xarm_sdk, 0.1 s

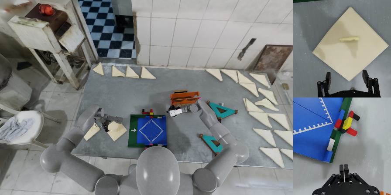R 515 -135 87, 19 66 -73, 84 28 47, 2. L 414 339 53, -1 -10 -99, -100 6 0, 69. Camera 14 45 1227, 49 -1 -87, -1 -100 0
right.set_servo_cartesian([515.0, -134.9, 87.0, 147.5, -30.0, 126.0])
right.set_gripper_position(20)
left.set_servo_cartesian([414.2, 339.1, 53.2, 179.9, -5.8, -93.4])
left.set_gripper_position(833)

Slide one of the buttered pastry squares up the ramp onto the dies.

right.set_servo_cartesian([506.1, -130.5, 74.5, 153.2, -48.3, 112.8])
right.set_gripper_position(0)
left.set_servo_cartesian([404.6, 360.6, 51.9, 179.6, -0.7, -93.4])
left.set_gripper_position(849)
